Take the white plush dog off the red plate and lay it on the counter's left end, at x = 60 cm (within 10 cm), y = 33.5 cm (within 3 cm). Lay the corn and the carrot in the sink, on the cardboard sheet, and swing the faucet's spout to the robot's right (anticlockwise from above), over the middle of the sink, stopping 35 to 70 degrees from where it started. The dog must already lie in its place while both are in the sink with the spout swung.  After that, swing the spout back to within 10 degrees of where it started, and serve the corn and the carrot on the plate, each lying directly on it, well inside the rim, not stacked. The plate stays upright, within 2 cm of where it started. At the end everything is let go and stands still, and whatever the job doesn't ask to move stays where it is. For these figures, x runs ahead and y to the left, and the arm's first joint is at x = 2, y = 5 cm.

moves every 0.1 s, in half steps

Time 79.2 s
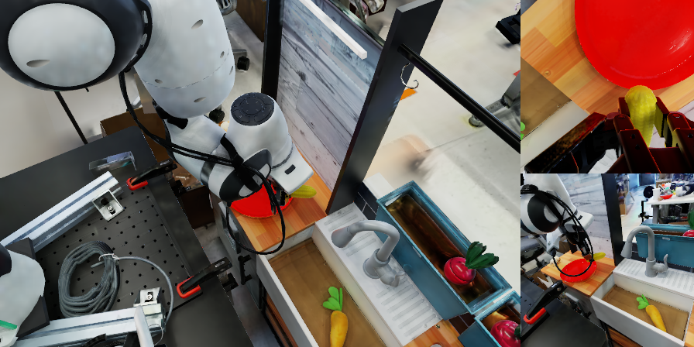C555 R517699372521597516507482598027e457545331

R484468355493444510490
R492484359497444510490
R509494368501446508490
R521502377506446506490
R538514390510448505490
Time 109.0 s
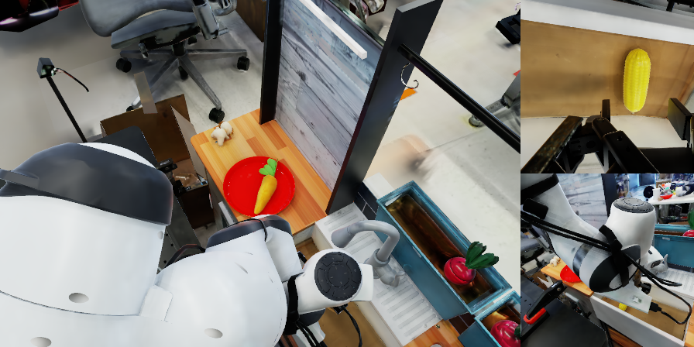C555 R531722328503596529434480572058e467572277

R496498504
R496496500
R498496498
R498496496
R498496496
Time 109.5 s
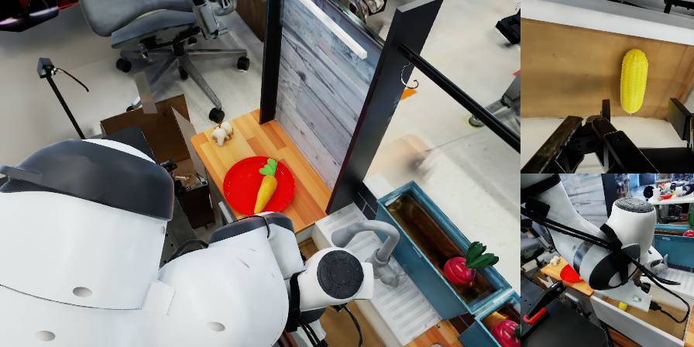C555 R531722329501596529434479572058e467572278

R498496496
R502512506
R507530517
R508558527
R511584537
R509594537
R512594535
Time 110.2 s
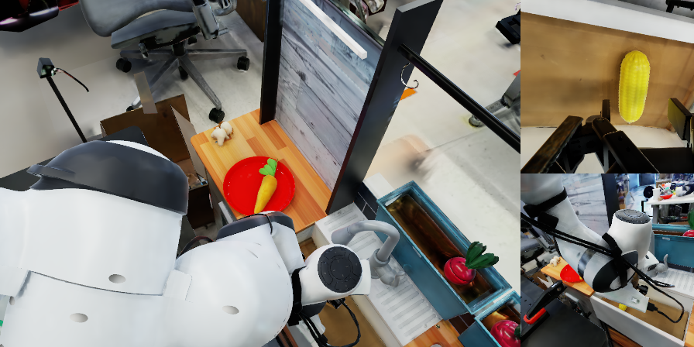C555 R531728332500596528433479571058e469577281

R512578527
R515560519502504496500
R515542513502504496500
R513528509502504496500
R512522507502504496500
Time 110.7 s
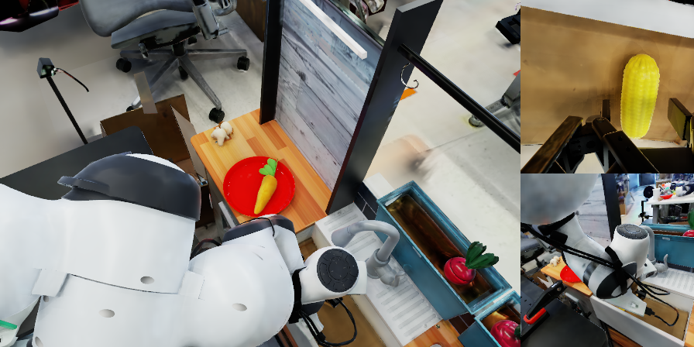C555 R531737335499596528433478571058e470585284

R510518507
R508518507502504496460
R506518506502504496460
R506518506502502496460
R505518508502502496460
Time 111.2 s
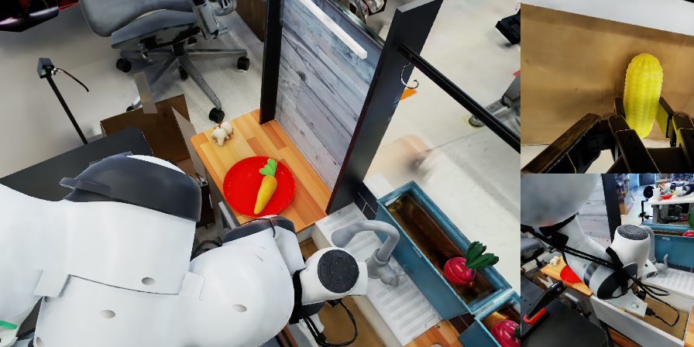C555 R532737335500596528433479571032e470586284

R505518508502502496465
R505516508502502496471
R506496500502502496472
R508478495500502496472
R509440481500502498472
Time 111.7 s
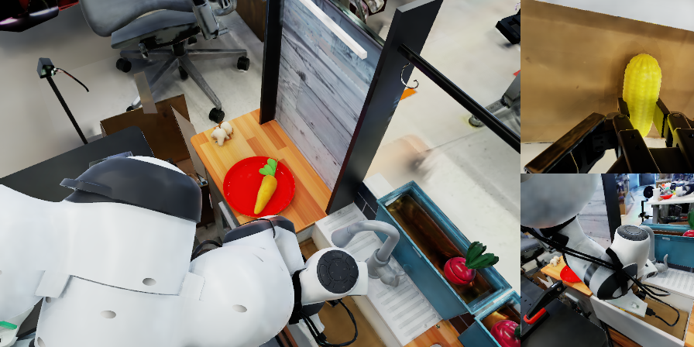C555 R533737335501596529433479572028e470585284

R512402467
R509370457
R499350452
R483366457
R472388464501498508490
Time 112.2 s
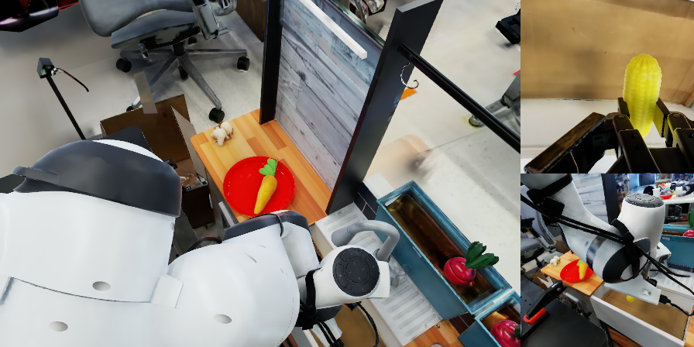C555 R540720328505596528434482573028e468574279

R463426479501498508490
R463454491502498506490
R464472497502496506490
R470480500502496506490
R474480498
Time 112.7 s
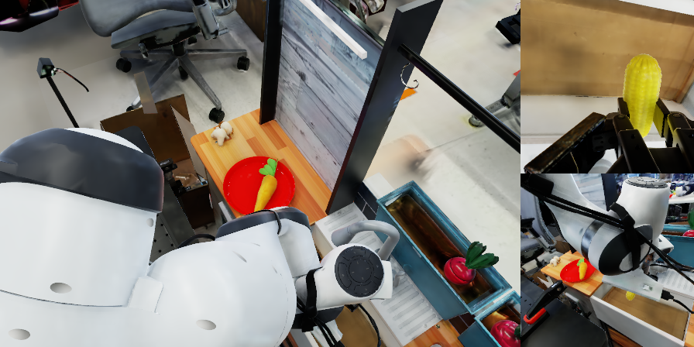C555 R538715327503596529434481573028e466568277

R478478498
R480478497
R486482495
R490488495
R496496498
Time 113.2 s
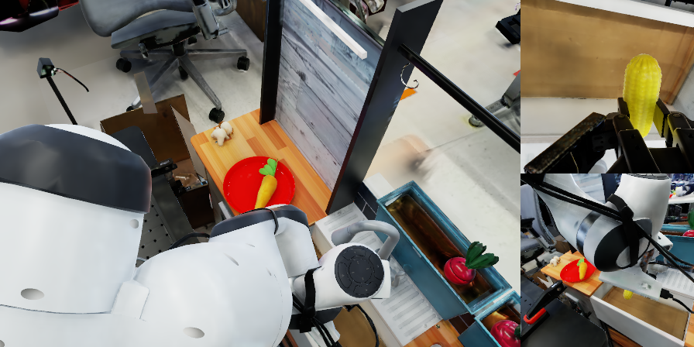C555 R535712326501596529434479572028e465565275

hold
R502504502
R504506502
R504504502
R504504502
R504504502
R504504502
R504504502
R504504502
R495502516
R484498531500498498490
R457488547500492498490
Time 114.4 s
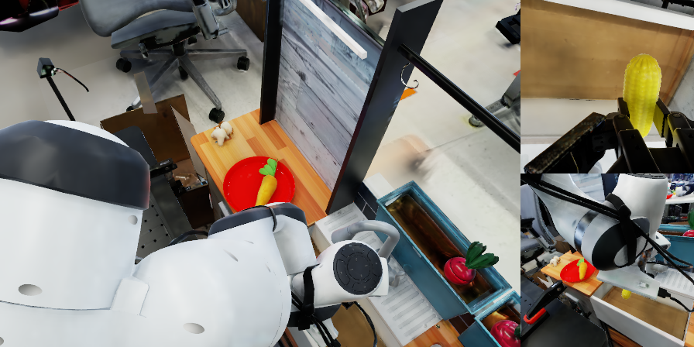C555 R533712328500596529433478571028e464564276

R434476560498486496490
R413458538496482494490
R399442509495476492490
R395432477493474491490
R395426455493470489490
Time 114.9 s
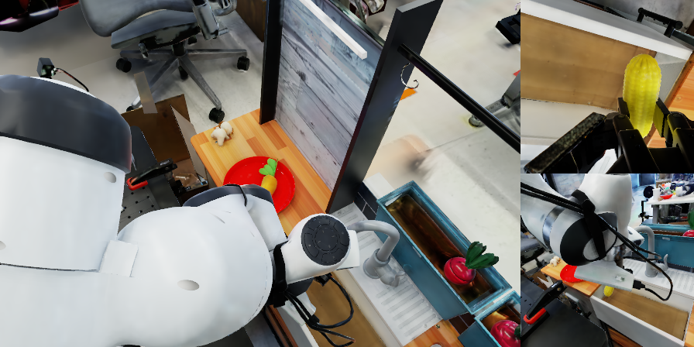C555 R519707336497596529424479562028e463557278

R402426471495470490490
R408430498497468490490
R416436552497464490490
R423442597497458488490
R435454632495454488490
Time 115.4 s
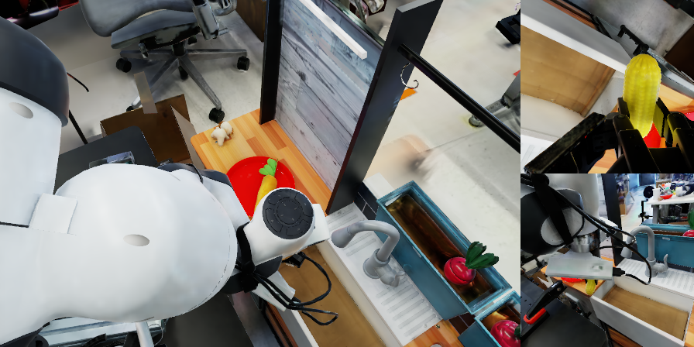C555 R504698341494596527412482544028e458545281

R443466652495452488490
R453480661495458488490
R461494664495464488490e517492631
R471510652497476490490
R482522641497486490490
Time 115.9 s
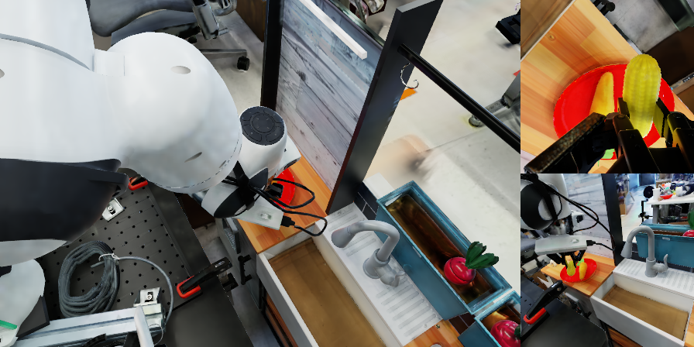C555 R493696372491597523403486519028e461544301

R491540622499496492490
R496554608500500494490
R502572582502504494490
R506582563502506496490
R509582539504506496490
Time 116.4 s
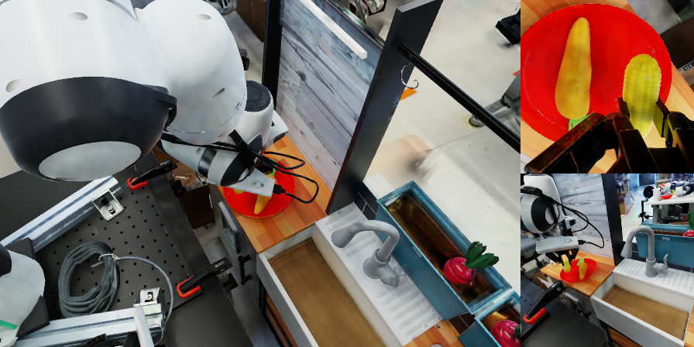C555 R489704389491598520402488517028e464550318

R512576525504504496490
R515560517504504496490
R515548513504504494490
R515530511504504494490
R511518511502504494490
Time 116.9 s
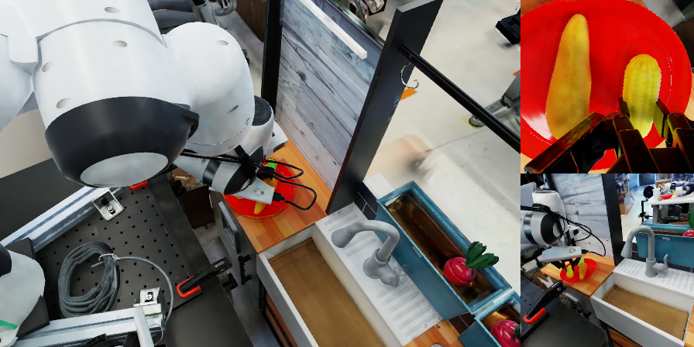C555 R490713391491597521402487517028e466558322

R509510509502502494490
R509510509502502494490
R508510507502502494514
R508512507502504496513
R506512504502504496513
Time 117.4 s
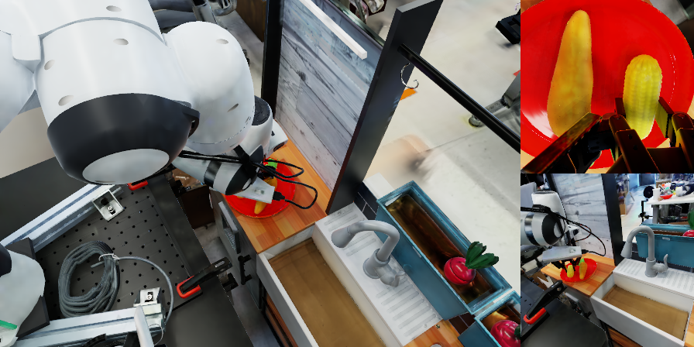C555 R491714392493597521402489518037e466559323

R504510504502502498507
R504504504
R504500502
R504498502
hold
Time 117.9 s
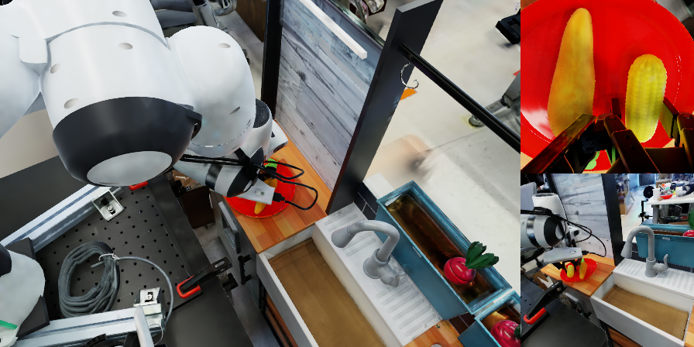C555 R491715392494597522402489518041e467560323

hold
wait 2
R500484496
R500468494
R501436490498506500500
R499404484498512500500
